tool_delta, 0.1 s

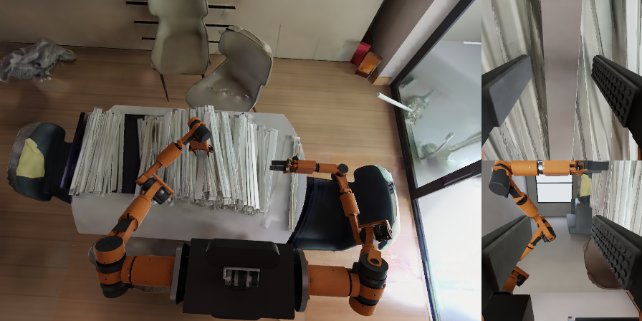R 166 1160 448, -100 0 5, 0 100 0, 54. L -178 1295 561, 0 100 0, 100 0 -5, 55. Camera 1463, 2 93 38, 100 -2 0

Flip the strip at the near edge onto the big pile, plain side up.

R500500500500500500502 L500499488500500500501
